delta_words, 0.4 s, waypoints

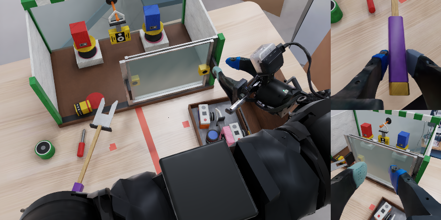R 119 507 380, -68 21 71, 72 0 69, 32. L -215 712 138, 18 54 82, 98 0 -22, 20. Camera 787, 0 88 48, 100 0 0

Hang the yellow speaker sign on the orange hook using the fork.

R right 0 tipaway 0 open 1 L down 17 near 5 cw 12 close 13
